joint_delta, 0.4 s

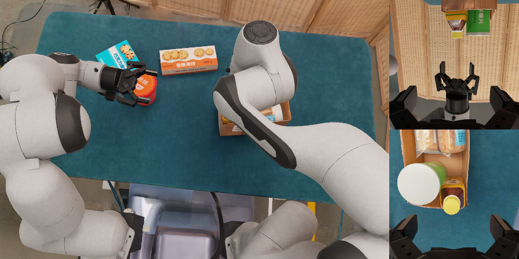R joints 53 -25 -37 -140 -16 118 65, 417 -149 297, -1 1 -100, -99 -11 1, 85. L joints -2 18 19 -130 -73 73 -74, 441 115 271, -13 -99 0, 99 -13 0, 85. Camera 19 -43 1194, 30 2 -95, 8 -100 1

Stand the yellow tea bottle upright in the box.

done
